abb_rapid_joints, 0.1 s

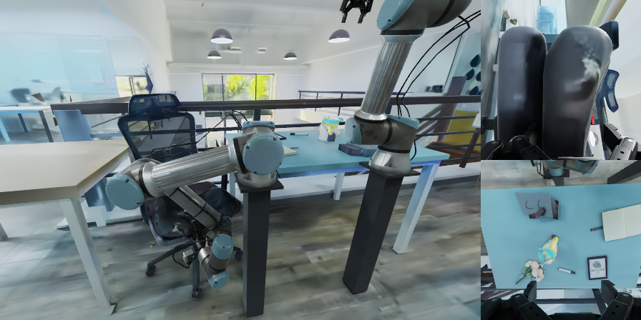R joints 74 -104 54 -57 -87 -15, 350 -262 664, 29 -3 -96, 2 100 -3, 87. L joints 169 16 118 -149 147 257, 145 593 -279, 92 36 14, -13 -5 99, 88. Camera -661 506 350, 92 -18 -34, -19 -98 0
T_ROB_R: MoveAbsJ [73.5,-104.1,54.4,-56.8,-87.1,-15.4], vmax, fine, tool0;
T_ROB_R: g_MoveTo 86.9;
T_ROB_L: MoveAbsJ [169.1,16.1,117.6,-148.9,146.8,257.3], vmax, fine, tool0;
T_ROB_L: g_MoveTo 87.6;

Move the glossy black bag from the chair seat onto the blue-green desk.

T_ROB_R: g_MoveTo 87.6;
T_ROB_L: MoveAbsJ [167.8,15.8,117.9,-148.4,145.5,257.9], vmax, fine, tool0;
